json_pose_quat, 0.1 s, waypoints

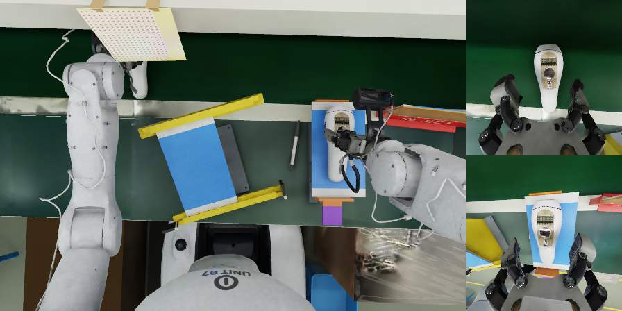R 373 -277 172, 39 12 -91, -3 -99 -14, 104. L 595 284 86, 54 2 -84, 4 -100 0, 99. Camera 298 -12 962, 3 1 -100, 0 -100 -1
{"right": {"position": [0.373, -0.277, 0.172], "rotation": [0.066, -0.978, 0.031, -0.197], "gripper": 0.104}, "left": {"position": [0.595, 0.284, 0.086], "rotation": [0.006, -0.960, -0.020, -0.280], "gripper": 0.099}}

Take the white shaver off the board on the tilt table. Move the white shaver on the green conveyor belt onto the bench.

{"right": {"rotation": [0.065, -0.978, 0.030, -0.198], "gripper": 0.103}, "left": {"position": [0.604, 0.277, 0.079], "rotation": [0.010, -0.965, -0.038, -0.260], "gripper": 0.100}}
